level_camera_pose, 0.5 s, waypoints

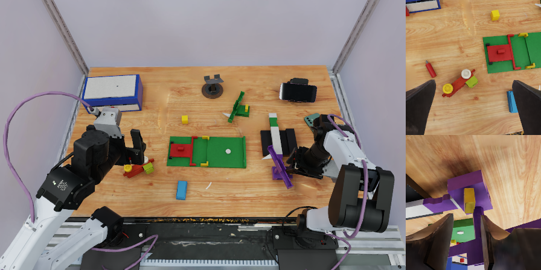R 280 888 414, -15 99 2, -32 -3 -95, 32. L -231 700 405, 19 46 87, 98 -7 -17, 90. Camera 958, -2 85 52, 100 2 0
R570722353485599502468497405032 L442675351519546587598493483090

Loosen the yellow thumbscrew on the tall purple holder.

R570725352484599499464494407032 L442675351519546587598492483090
